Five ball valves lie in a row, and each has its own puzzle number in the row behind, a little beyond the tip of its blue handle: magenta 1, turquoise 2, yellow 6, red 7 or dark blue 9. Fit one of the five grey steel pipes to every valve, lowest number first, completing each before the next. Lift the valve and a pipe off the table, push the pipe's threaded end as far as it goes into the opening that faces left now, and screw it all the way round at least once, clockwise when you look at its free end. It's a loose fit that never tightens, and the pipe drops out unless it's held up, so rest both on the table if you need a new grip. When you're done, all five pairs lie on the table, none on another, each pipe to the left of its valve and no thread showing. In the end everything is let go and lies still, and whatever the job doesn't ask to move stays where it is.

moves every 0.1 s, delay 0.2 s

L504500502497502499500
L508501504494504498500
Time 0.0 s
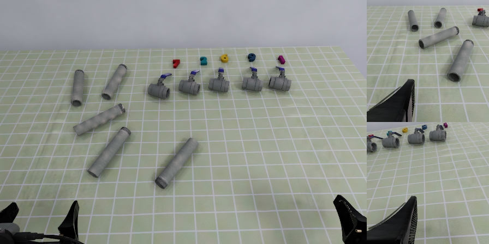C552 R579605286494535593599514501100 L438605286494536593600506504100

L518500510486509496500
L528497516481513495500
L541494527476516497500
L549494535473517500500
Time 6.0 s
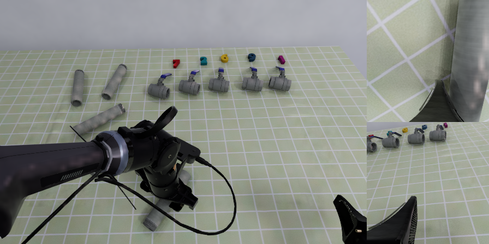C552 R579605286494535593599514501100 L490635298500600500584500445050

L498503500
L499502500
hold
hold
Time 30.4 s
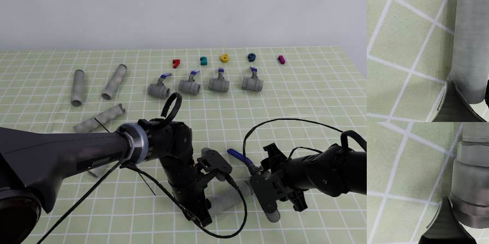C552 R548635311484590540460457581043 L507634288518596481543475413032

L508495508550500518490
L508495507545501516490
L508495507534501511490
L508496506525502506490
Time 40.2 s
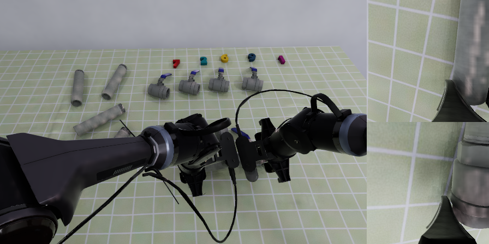C552 R549634327498593536481464591043 L502632318496595531514531406032

R496480552507517504490 L511483573507516493490
R495479551507516504490 L511481571507515493490
R495478547507515504490 L511480565507514494490
R496478544507514503490 L512479559506513494490
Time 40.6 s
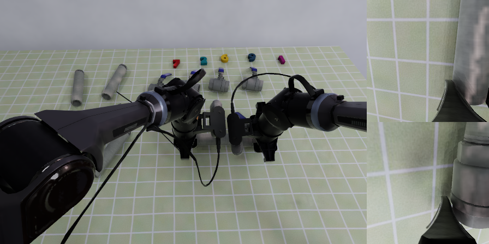C552 R548635340506593536498464593043 L501633340503595530497530405032

R497480537507511503490 L512481546506509494490
R497483531507508503490 L512483536506507494490
R497487523507505504490 L512488522507503493490
R497490517506503504490 L512492514508501492490
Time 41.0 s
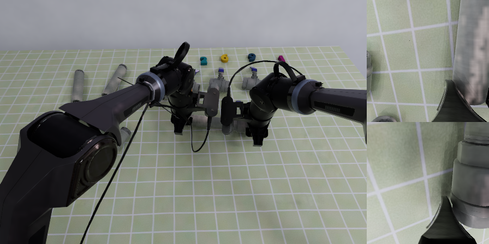C552 R547635350512593535510463593043 L501634357509595529484530406032

R497494515505501504490 L511495510511500492490
R497497514505501504490 L510498508513499492490
R497498513504500504490 L510499507512499492490
R497499512504500504490 L510500507510499493490
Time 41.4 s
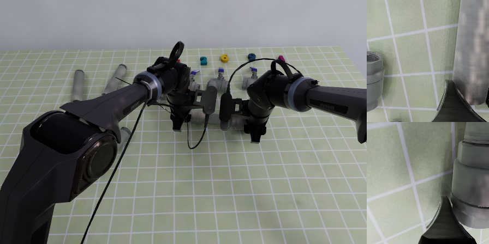C552 R547635352513593536513463592043 L501635360513593533483535408032

R497498511504500503490 L510500506507499495490
R496498510504500503490 L509500505505499496490
R497498510503500503490 L509500504504499497490
R497498510503500503490 L509500503503499497490
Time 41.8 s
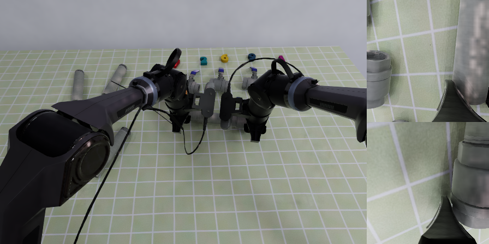C552 R548635353512592536514462592043 L501635361517590539484542411032

R497498509503500503490 L509499503503499497490
R497498509503500503490 L509500502503499497490
R497498509503500503490 L508500502502499497490
R497498508503500503490 L507500501502499498490
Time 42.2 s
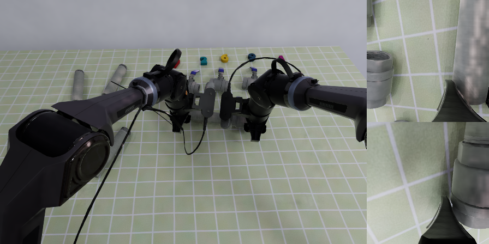C552 R548635353513592536514462592043 L502635361517590541484543411032

R497498507503500503490 L507500501
R497498507503500503490 L507500500
R499498504503500503490 L503500500
R501499500503500503490 L498500500
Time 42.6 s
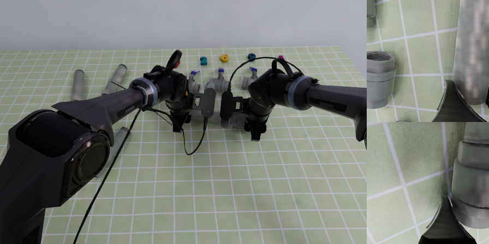C552 R548635354512592536514462591043 L502635362518589542484544412032

R500498499503500503515
R500497499502500502515
R501495498501500501523 L499500499
R503495494500501501515 L500500498
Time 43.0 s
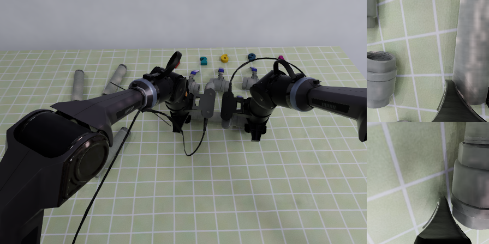C552 R548635354511592539514460591051 L502635362518588543484546412032

R504496492499501500508 L500500497
R504496492 L500500497
R504494492 L500500497499499499515
R504492492 L500500497499499499515
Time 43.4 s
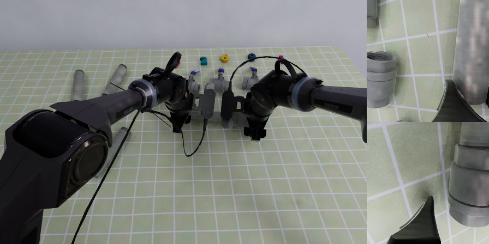C552 R547634354510591540514459590070 L502635362519588543485546413032

R503488492 L499496496499499500517
R503484492 L498491496499501501509
R502481493 L497487494
R501477495 L495483493
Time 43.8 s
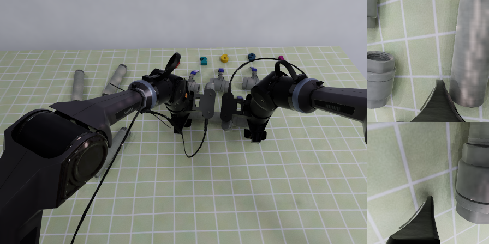C552 R547634352510592538513461591070 L503635361520588543487546412051

R502479499503501502500 L495486494
R503482500503501502500 L496491496
R503486501502501502500 L497495497
R503487502502501502500 L497497497
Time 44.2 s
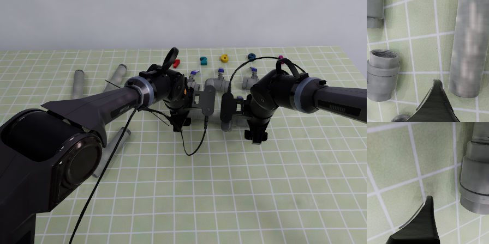C552 R547632349511592537513462592070 L502631360520588543488546412053

R503486503503502501500 L497497497
R503486503503502501500 L497497498
R503489503502502501500 L497497498
R503493502 L498498499
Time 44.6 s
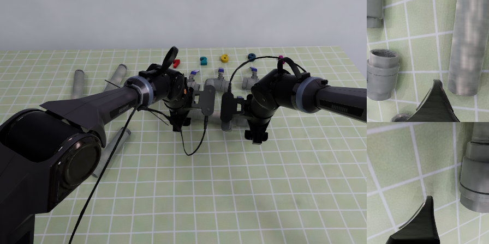C552 R546631349510592537513462592070 L502631360520588543487545412053

R503496502
R501497502
R500498502
hold
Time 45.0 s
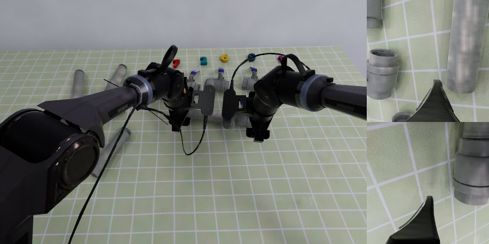C552 R547629349510592538514461591070 L502630359520589542486545412053

R499499501
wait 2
R499497500 L498495498
R499494499 L498490495
R496488499501499501500 L493480489500498500500
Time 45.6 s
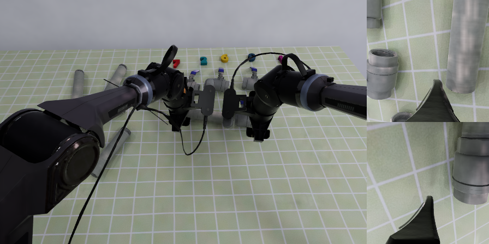C552 R547629349510592538515461591070 L502630359520589542486545412053

R494484499 L489473485499497499500
R485481507501499505500 L477474476496488497500
R476481514502500508500 L465479471492481495500
R465482525503499512500 L449490465488470492500
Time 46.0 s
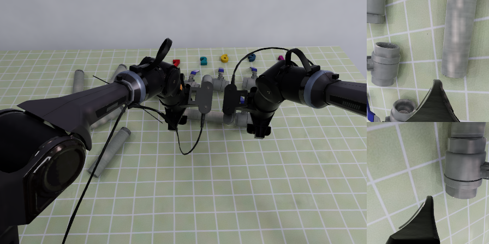C552 R547625350509591539516460590070 L499624355519589542487545411053

R459486531503498514500 L435498463486462490500
R453493536503497515500 L427503457484455488500
R450498538503496516500 L423505453483452488500
R450504538503496516493 L425505451484451487500
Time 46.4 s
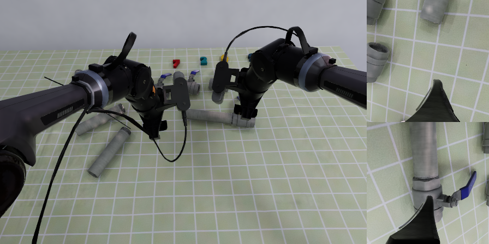C552 R536616360497589545522457587070 L482619343512592536519534408053

R452509536504496516493 L428504450484451487500
R458514531503496514490 L440504455487455488500
R462517528504497512493 L450503459489460489500
R471519523503497509493 L468508472492471491500
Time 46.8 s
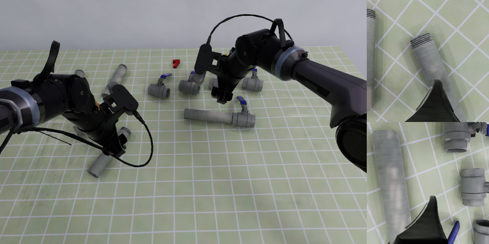C552 R521616373480585549528457586062 L456620327507597525568514428053

R478519519503498506495 L480512482494479493500
R485517512502498503500 L492514493497488495500
R489514508 L498513499499493497500
R491509504 L500509504501496498500
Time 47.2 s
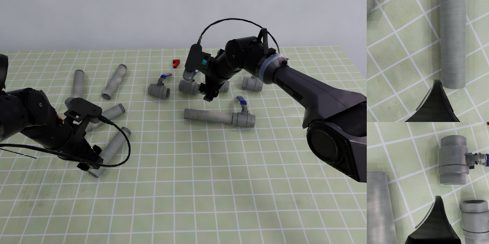C552 R514622381472581551530458585054 L444622317507598518587502451053

R492505502 L501506504501497498500
R493504500 L501505503
R494504500 L500504503
R495505500 L500504503
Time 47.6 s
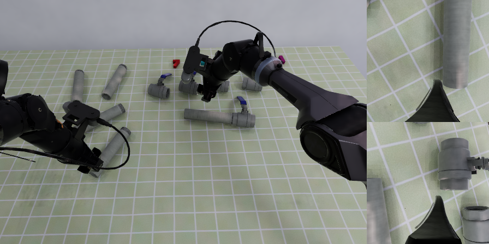C552 R513623382471581551530457585054 L444624317508598518589501454053

R495505500 L500503503
R495504500 L500503502
R497502500 L500502501
hold
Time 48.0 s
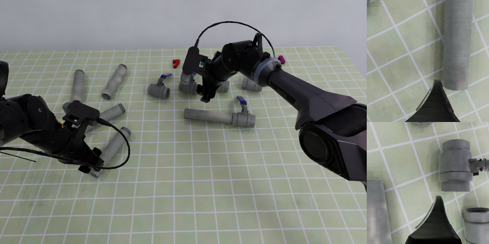C552 R512624382471581551530457585054 L444624317509598518590500455053

hold
hold
hold
R499505503499501502500
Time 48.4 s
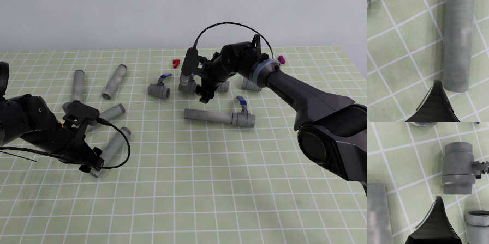C552 R511624382470581551530457585054 L444625318509598519590500456053

R497509506498501503500
R496515510497501506500
R496520513496500507500
R497522512496500506500
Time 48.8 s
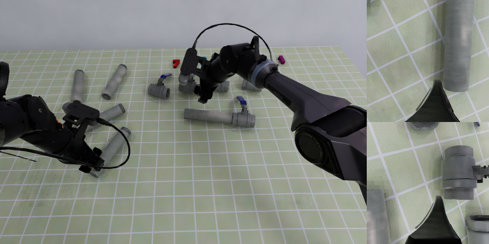C552 R510626383468580551531458585054 L444625318509598518590500456053

R498522511496500504500
R499516507497500501500
R499511504
R501506501
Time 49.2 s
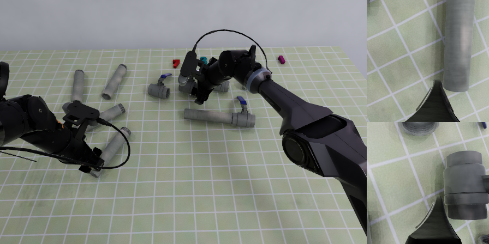C552 R507633388463578549534462586054 L444625318509598518590500456053

R503503500
R504502499
R504502499
R504502498
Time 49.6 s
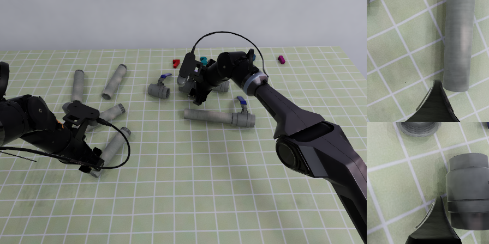C552 R506634389462579549534463587054 L444625318509598518590500456053

R504502498
R504503499
R503501499
R502500499
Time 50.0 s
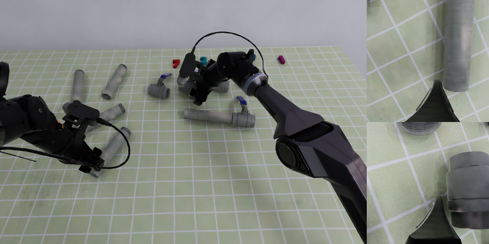C552 R506635389462579548534463587054 L444625318509598518590500456053

hold
hold
R501499501
R501499501
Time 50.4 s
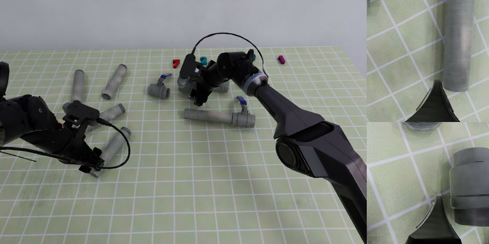C552 R507635388463580547534464587054 L444625318509598518590500456053

R501499501
hold
R500499501
hold
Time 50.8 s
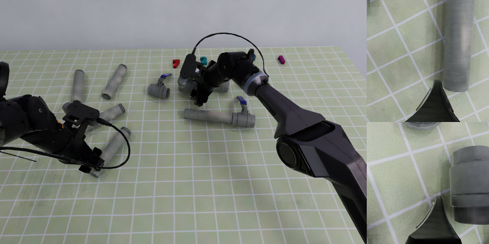C552 R507635388463580547534464587054 L444625318509598518590500456053

hold
hold
R500499501500500501477
R499498500500500501477
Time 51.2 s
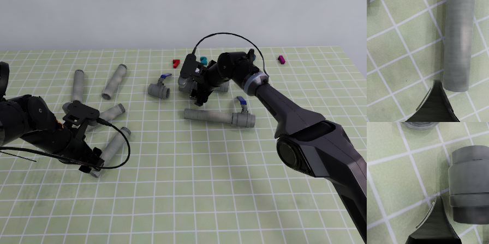C552 R507635388463580548534464587054 L444625318509598518590500456053

R501492499500500500489
R502487498500500500489
R503473491500499500489
R504458486500498500490
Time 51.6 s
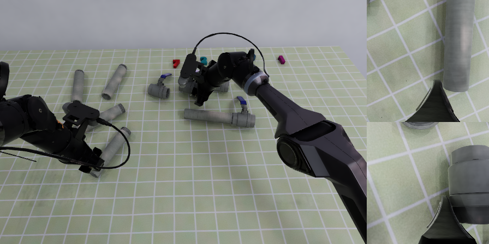C552 R508635388463580547534464587043 L444625318509598518590500456053

R497444474501492501490
R490431466503486501490
R478437454505477503490
R469450444504472503490
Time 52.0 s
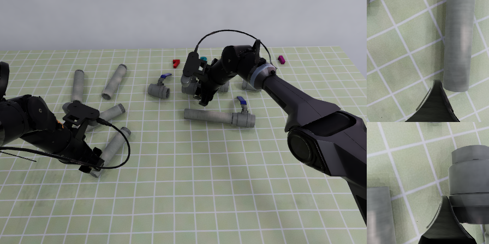C552 R510629381464584541528467590043 L444625318509598518590500456053

R463478437504469504490
R460500435504469505490
R466518442505474505490
R473527453506480504490
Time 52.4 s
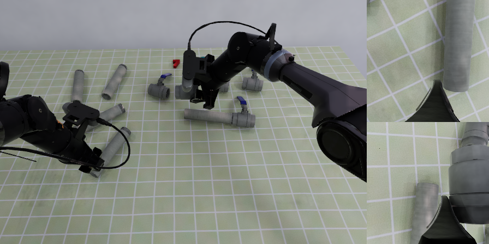C552 R504619363452583529501467594043 L444625318509598518590500456053

R483523472506489504490
R489516487506495504490
R492506499505499504490
R492501504504500504490
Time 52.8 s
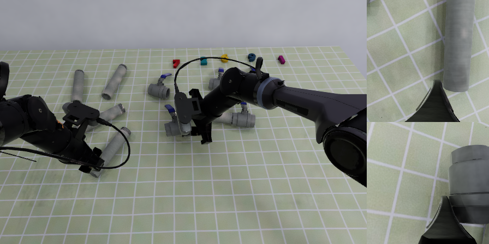C552 R498632346446582518479466592043 L444625318509598518590500456053

R492499504503500503490
R493501502502501503490
R494500501
R494500500
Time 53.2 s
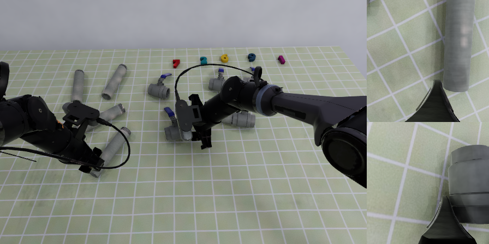C552 R497635346445581521479462590043 L444625318509598518590500456053

R495500499500500501514
R495499499500500501506
R495499499
R495500498
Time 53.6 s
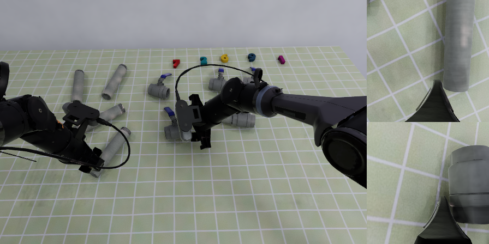C552 R497635347444580522481461590051 L444625318509598518590500456053

R495500497
R496500497
R497500498
R498499499499499500507
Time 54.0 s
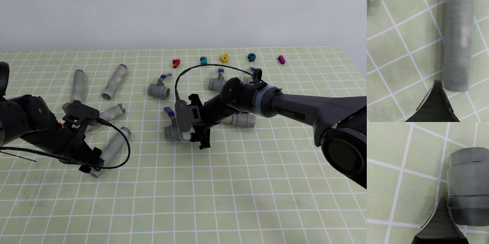C552 R497635347443579522481461590049 L444625318509598518590500456053

R498497499499499500507
R499497499
hold
hold
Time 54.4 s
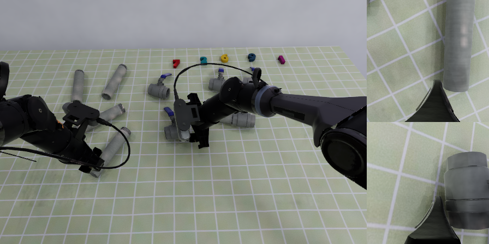C552 R496634347443579523481460590055 L444625318509598518590500456053

hold
hold
hold
hold
hold
